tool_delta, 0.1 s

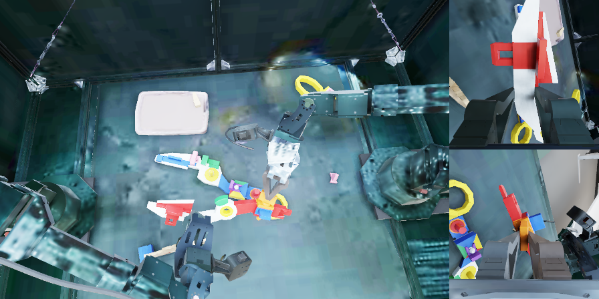R 92 610 140, -31 70 -64, -28 -72 -64, 10. L -73 644 92, -3 66 75, 29 -71 64, 24. Camera 795, -1 93 37, 100 1 0

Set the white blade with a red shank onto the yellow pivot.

R501498505500501536497 L500500500500500500487
